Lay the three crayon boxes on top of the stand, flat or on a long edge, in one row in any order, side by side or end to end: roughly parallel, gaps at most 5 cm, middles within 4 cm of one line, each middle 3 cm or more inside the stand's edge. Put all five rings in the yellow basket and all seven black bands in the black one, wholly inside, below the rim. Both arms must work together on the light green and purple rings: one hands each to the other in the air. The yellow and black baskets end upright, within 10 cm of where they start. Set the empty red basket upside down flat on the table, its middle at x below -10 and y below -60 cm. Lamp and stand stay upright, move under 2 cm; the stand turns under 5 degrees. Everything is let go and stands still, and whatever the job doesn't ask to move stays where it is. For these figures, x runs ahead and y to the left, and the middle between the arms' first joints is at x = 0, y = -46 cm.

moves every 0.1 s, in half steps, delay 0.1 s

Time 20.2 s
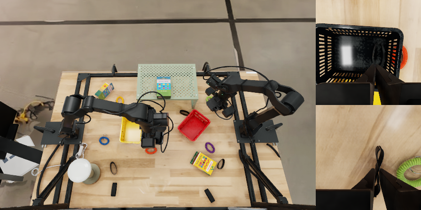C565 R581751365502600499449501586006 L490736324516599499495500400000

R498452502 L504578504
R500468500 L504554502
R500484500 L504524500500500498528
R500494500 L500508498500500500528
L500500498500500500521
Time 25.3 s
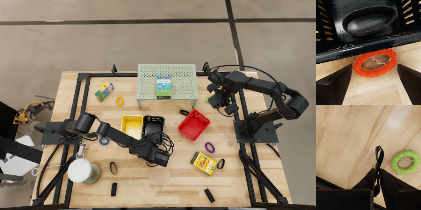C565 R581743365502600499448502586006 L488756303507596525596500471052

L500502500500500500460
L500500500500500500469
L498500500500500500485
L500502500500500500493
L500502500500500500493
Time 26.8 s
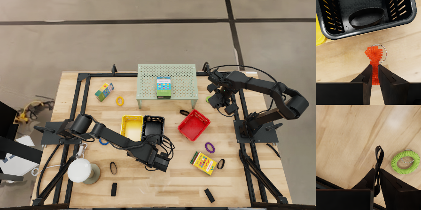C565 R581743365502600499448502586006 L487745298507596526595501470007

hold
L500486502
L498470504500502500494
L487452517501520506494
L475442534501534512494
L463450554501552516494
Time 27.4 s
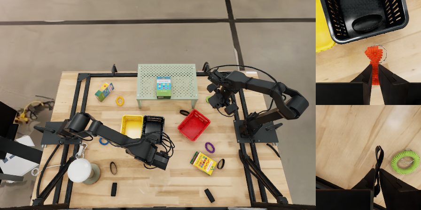C565 R581743365502600499448502586006 L486738300507597525593502463007

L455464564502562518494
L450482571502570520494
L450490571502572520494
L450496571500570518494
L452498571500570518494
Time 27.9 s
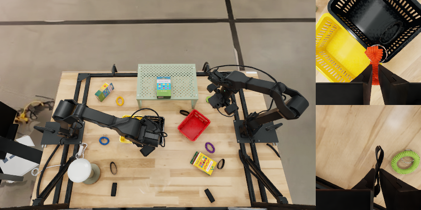C565 R581743365502600499448502586006 L474731317504598522558516420007

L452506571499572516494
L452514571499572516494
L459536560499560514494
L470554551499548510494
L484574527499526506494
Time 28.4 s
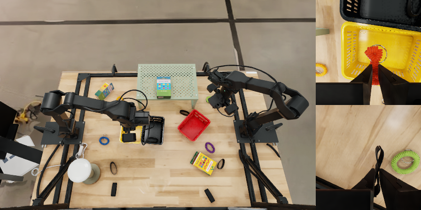C565 R581743365502600499448502586006 L463735334501598518503518402007

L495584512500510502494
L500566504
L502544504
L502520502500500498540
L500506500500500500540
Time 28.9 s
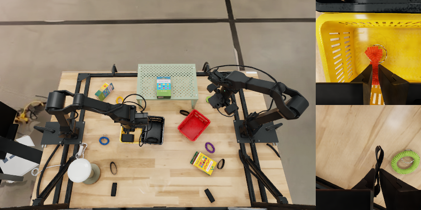C565 R581743365502600499448502586006 L461750337501598517496517402011

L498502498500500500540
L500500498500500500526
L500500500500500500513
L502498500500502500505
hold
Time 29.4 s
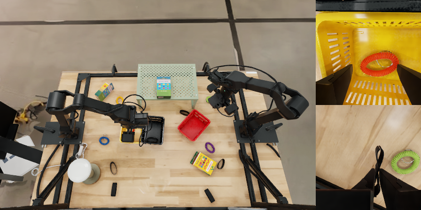C565 R581743365502600499448502586006 L461751337501598517496517402061

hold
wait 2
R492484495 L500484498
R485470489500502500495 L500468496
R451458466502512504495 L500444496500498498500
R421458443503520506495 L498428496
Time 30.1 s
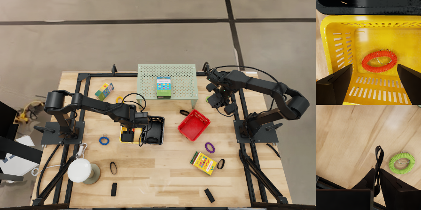C565 R578739363502600500449501586006 L461746337501598517495517402061

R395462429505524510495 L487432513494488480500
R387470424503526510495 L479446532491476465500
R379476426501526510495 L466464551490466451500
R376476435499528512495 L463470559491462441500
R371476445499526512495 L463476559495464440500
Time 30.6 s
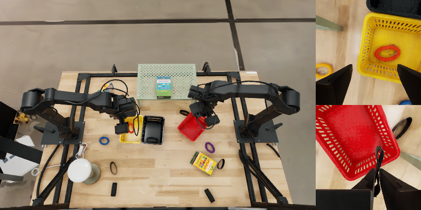C565 R552731346495600503469495595006 L456732344525596515517511402061

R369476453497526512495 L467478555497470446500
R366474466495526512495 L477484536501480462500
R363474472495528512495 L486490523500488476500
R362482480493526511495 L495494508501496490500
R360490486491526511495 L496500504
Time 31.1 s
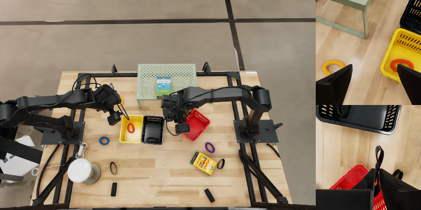C565 R518726337486599504492495600006 L450728354553582521538500407061

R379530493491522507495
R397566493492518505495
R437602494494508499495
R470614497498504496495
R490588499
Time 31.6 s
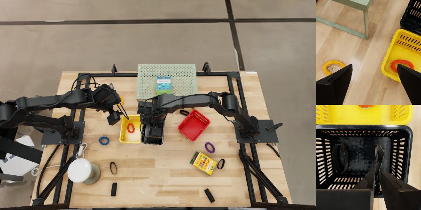C565 R494741336483599501507501600006 L450728354553582521538499407061

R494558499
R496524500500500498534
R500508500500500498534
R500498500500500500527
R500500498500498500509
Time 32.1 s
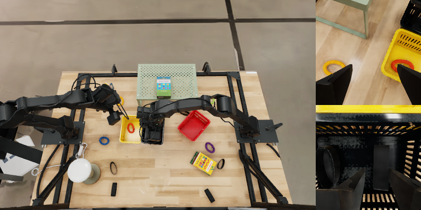C565 R493751335485599500507501600034 L450729354553582521538499407061

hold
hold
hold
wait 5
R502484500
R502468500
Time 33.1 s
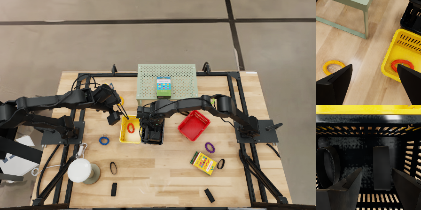C565 R493751336485599500507501600039 L450729354553582521538499407061

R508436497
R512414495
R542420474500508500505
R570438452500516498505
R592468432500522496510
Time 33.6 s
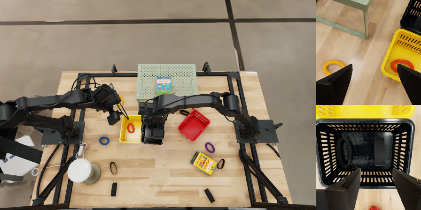C565 R499734332485599501509501600042 L450729354553582521538499407061

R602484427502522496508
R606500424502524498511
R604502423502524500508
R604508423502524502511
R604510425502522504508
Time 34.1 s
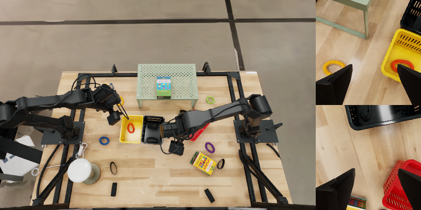C565 R524731313487599506529498596057 L450729354553582521538499407061

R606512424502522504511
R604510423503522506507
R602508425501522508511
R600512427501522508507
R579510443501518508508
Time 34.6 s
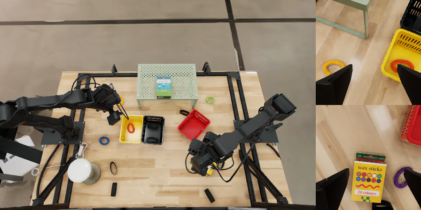C565 R550733293483598511546498589073 L450729354553582521538499407061

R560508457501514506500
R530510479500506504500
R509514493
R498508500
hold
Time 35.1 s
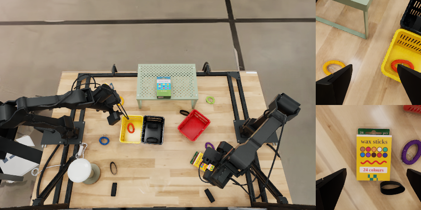C565 R560735286480597513553499585078 L450729354553582521538499407061

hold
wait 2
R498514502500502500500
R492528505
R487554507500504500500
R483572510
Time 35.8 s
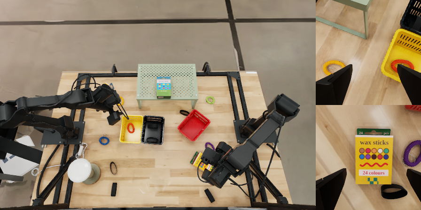C565 R559739286480597514554499584078 L450729354553582521538499407061

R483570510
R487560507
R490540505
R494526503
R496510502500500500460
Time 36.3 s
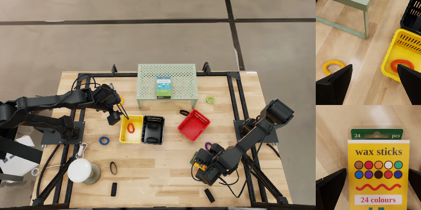C565 R556754288480597514555499584078 L450729354553582521538499407061

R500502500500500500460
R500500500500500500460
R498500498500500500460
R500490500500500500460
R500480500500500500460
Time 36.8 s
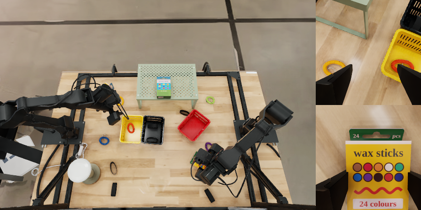C565 R556754289480597514555499583065 L450729354553582521538499407061

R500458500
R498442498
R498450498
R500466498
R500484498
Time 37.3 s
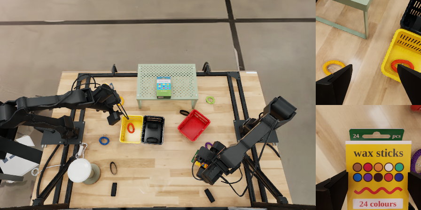C565 R556745289481597514555499583065 L450729354553582521538499407061

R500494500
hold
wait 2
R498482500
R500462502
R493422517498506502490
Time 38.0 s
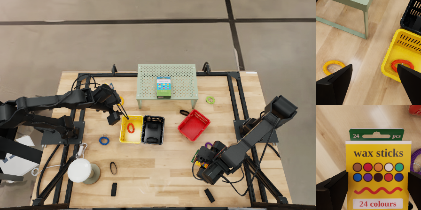C565 R555742288480597514555499584065 L450729354553582521538499407061

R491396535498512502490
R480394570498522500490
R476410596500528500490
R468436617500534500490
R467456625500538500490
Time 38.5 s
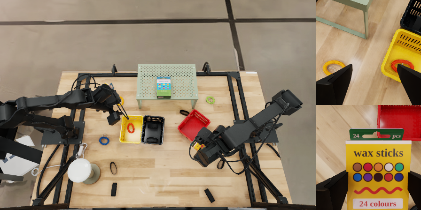C565 R551719304483597516568500573065 L450729354553582521538499407061

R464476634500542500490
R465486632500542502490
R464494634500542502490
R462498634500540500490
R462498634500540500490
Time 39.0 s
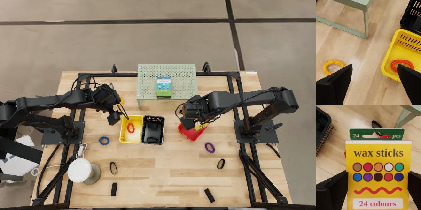C565 R543714337489597522590500544065 L450729354553582521538499407061

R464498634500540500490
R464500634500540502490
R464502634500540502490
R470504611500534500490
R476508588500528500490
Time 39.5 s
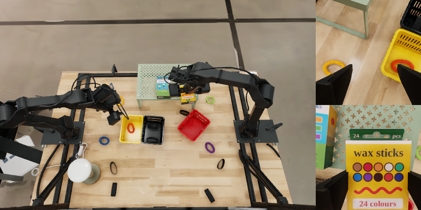C565 R534715370497597524599500511065 L450729354553582521538499407061

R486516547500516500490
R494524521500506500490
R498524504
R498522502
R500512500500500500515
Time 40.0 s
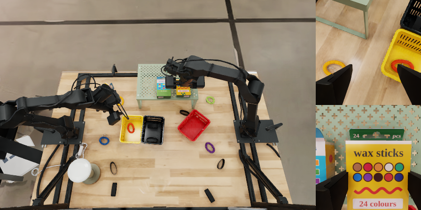C565 R531720378500597524600500501065 L450729354553582521538499407061

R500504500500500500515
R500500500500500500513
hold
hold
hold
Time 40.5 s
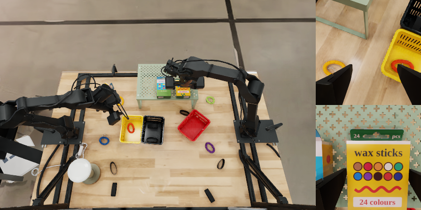C565 R532721378500597524600500501078 L450729354553582521538499407061

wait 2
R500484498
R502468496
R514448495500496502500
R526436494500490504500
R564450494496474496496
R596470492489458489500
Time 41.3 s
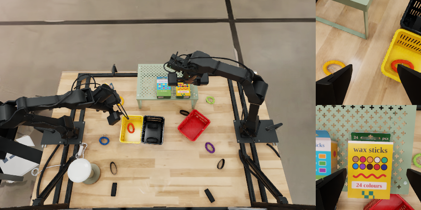C565 R535710377497597524600501507078 L450729354553582521538499407061

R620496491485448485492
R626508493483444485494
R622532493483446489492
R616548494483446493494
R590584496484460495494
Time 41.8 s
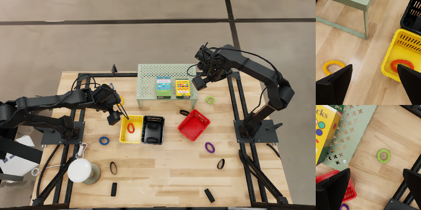C565 R565711376499600509587496549067 L450729354553582521538499407061

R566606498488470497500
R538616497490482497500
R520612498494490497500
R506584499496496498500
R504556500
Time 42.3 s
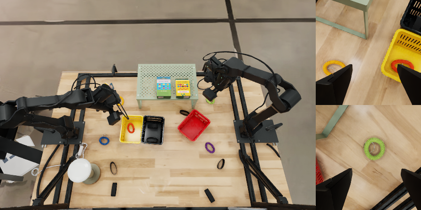C565 R577736376500600500576500565063 L450729354553582521538499407061

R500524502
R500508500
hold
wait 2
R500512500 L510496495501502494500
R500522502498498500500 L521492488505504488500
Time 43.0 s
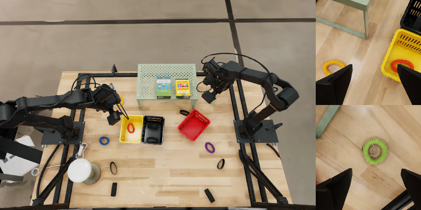C565 R578741376500600499576500565063 L451728354554582521538499407061

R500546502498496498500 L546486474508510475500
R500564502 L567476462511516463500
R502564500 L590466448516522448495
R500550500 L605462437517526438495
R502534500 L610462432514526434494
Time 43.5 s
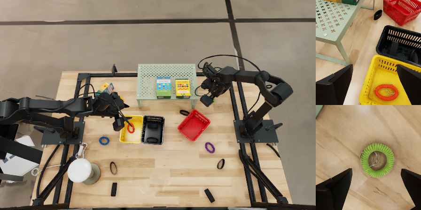C565 R577753376501600498575501567063 L466724345578560519524499403059

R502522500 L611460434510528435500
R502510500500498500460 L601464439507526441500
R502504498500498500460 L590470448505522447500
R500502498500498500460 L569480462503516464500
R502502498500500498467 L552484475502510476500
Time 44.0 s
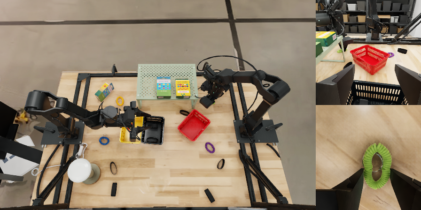C565 R578756376501600498574501567027 L492716330599513503503499400055

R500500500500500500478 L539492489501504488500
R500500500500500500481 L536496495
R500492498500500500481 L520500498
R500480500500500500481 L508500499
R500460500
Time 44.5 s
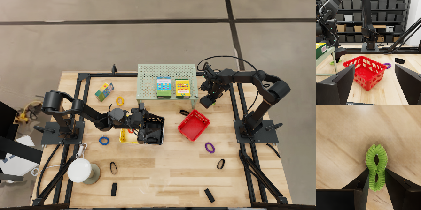C565 R577755376500600498574501568019 L500715328600505500500499400055

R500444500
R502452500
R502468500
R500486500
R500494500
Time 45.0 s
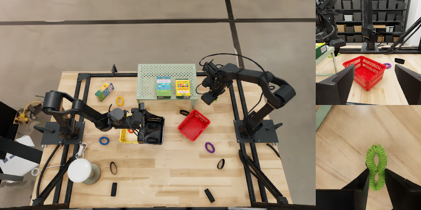C565 R578746376501600498574501567019 L500715328600505500500499400055

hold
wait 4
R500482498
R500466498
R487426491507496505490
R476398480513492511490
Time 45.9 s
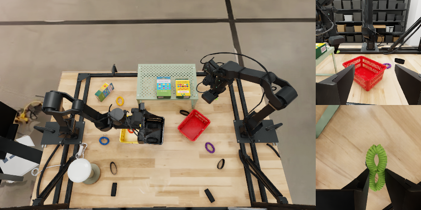C565 R577740376500600499573501568019 L500715328600505500500499400055

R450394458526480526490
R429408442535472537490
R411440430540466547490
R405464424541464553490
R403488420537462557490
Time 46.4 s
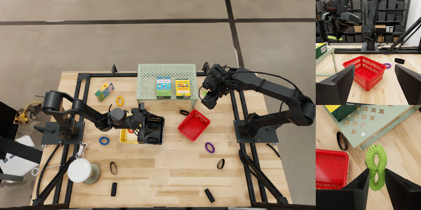C565 R561719364470593522557499582019 L500715328600505500500499400055

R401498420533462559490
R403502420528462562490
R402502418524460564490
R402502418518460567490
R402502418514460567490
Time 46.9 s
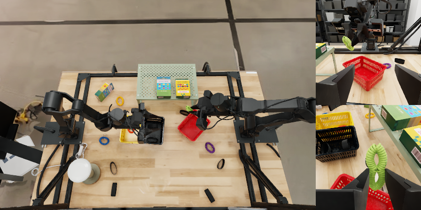C565 R535720345421556524527498596019 L500715328600505500500499400055

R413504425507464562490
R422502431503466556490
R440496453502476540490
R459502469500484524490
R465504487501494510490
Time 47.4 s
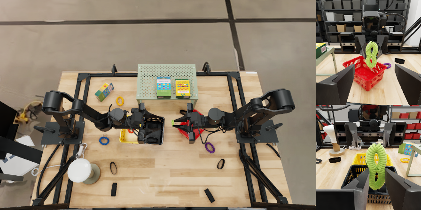C565 R515721329401514500500499600019 L500715328600505500500499400055

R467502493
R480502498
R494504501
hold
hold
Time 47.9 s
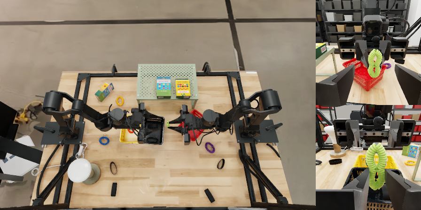C565 R509722328401512499499499600019 L500715328600505500500499400055

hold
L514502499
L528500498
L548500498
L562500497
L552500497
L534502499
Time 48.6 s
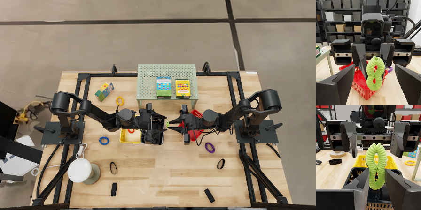C565 R509722328401512499499499600019 L509715328600506500500499400055

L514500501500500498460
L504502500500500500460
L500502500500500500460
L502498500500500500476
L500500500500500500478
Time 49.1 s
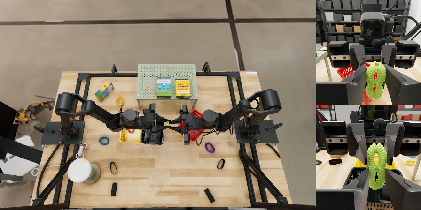C565 R509722328401512499499499600019 L513716327600505500500499400023

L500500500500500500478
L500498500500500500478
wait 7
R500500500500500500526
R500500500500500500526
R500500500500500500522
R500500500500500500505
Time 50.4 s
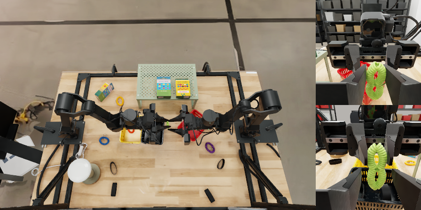C565 R509722328401512499499499600041 L513716327600506500500499400022

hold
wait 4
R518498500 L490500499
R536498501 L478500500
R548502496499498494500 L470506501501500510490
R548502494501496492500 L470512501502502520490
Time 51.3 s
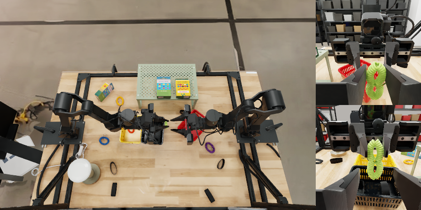C565 R514721328401512499499499600043 L510716327600506500500499400022

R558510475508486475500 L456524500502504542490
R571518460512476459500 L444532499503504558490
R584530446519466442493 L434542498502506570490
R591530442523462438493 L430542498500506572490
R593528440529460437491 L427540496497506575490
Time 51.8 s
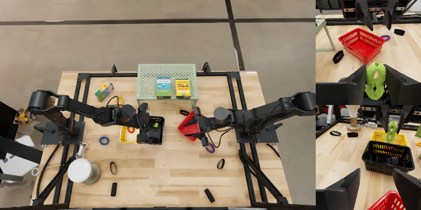C565 R531724319411543484479493598040 L497722327588548497496500400022

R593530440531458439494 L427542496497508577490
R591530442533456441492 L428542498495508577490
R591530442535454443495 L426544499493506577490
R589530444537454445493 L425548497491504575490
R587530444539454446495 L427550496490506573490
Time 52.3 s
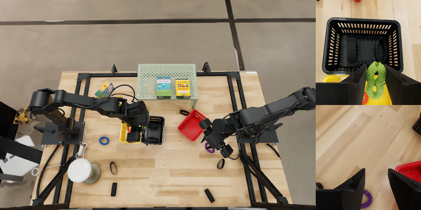C565 R552730306449582475443490581029 L480731327545589490493493401022

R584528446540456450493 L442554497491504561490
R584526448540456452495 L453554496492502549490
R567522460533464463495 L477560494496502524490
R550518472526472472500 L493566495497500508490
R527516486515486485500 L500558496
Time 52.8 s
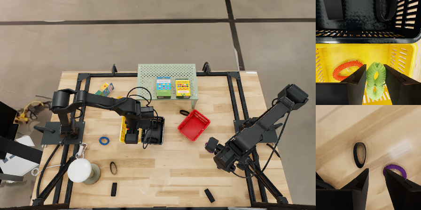C565 R573737292497600497413499549020 L467745325500599483496483402022

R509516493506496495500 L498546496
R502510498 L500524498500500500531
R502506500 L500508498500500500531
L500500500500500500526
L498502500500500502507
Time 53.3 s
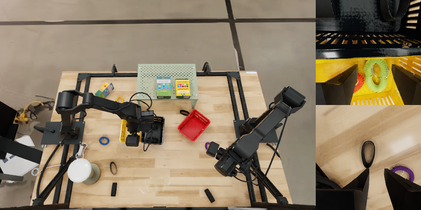C565 R575739291501600501411501546019 L467753325500598483496483402049

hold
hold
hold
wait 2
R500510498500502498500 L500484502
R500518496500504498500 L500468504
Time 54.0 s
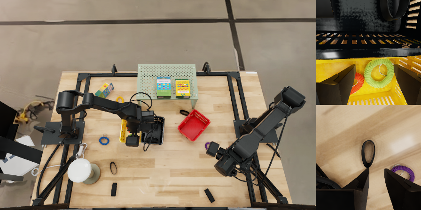C565 R575739291502600501411501546019 L467752325500598483496483402052

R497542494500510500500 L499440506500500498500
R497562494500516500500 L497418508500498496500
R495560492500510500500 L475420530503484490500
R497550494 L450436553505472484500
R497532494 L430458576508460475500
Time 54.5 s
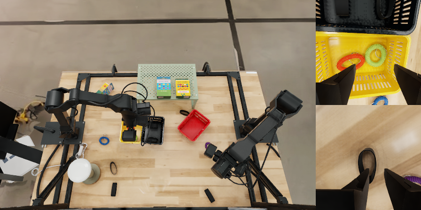C565 R575751289502600501415501553019 L464737329505598483501483401052

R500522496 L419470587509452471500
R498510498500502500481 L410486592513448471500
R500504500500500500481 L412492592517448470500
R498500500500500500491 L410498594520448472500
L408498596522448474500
